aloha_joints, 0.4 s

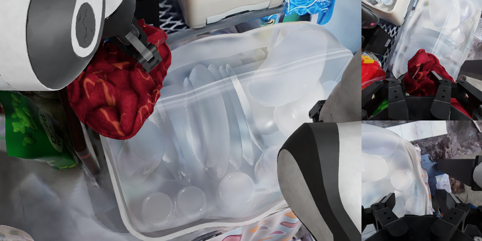R joints 1 -40 -1 -154 -1 113 45, 326 -232 304, -2 -1 -100, -100 -1 2, 85. L joints -1 -21 -15 -118 -16 110 -1, 465 36 474, 16 -22 -96, -82 -57 0, 34. Camera 131 7 983, 40 -4 -92, -10 -99 0
[-0.010, -0.359, -0.262, -2.057, -0.277, 1.912, -0.021, 0.39, 0.014, -0.694, -0.016, -2.693, -0.016, 1.976, 0.782, 1.00]

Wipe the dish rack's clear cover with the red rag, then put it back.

[-0.024, -0.261, -0.284, -2.040, -0.280, 1.994, 0.008, 0.00, 0.014, -0.694, -0.016, -2.693, -0.016, 1.976, 0.782, 1.00]
